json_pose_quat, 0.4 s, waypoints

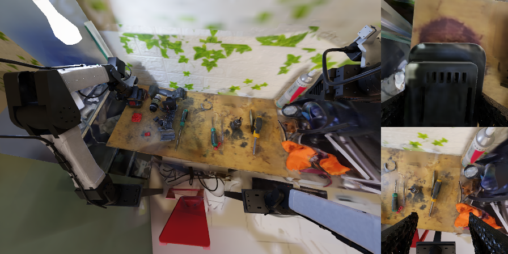R 275 -358 296, 44 0 -90, -3 -100 -1, 71. L 482 334 21, 30 0 -95, -1 -100 0, 80. Camera 34 -15 561, 45 5 -89, 4 -100 -3
{"right": {"position": [0.275, -0.358, 0.296], "rotation": [0.003, -0.974, 0.015, -0.224], "gripper": 0.071}, "left": {"position": [0.482, 0.334, 0.021], "rotation": [0.001, 0.988, -0.007, 0.153], "gripper": 0.080}}

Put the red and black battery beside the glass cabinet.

{"right": {"gripper": 0.070}, "left": {"position": [0.489, 0.334, 0.019], "rotation": [0.006, 0.986, -0.011, 0.166], "gripper": 0.039}}
